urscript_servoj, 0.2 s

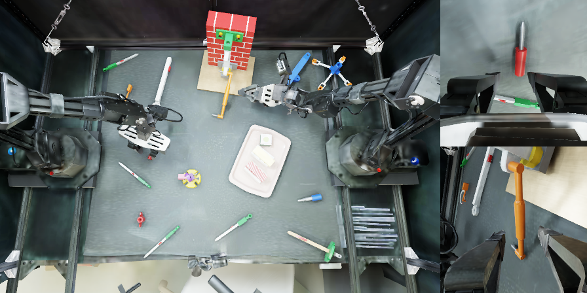R joints -34 8 56 -11 -38 67, 207 -99 82, 39 80 -46, 25 -57 -78, 31. L joints 14 4 42 -15 53 -44, 14 219 29, -25 10 -96, -37 -93 0, 35. Camera -165 -10 877, 23 -1 -97, -1 -100 1
servoj([-0.5967, 0.1334, 0.9819, -0.1887, -0.6620, 1.1650]) # right
rq_move(127) # right
servoj([0.2525, 0.0694, 0.7268, -0.2616, 0.9319, -0.7766]) # left
rq_move(112) # left

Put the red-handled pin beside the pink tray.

rq_move(123) # right
servoj([0.2444, 0.1091, 0.7490, -0.2615, 0.8981, -0.7611]) # left
rq_move(108) # left
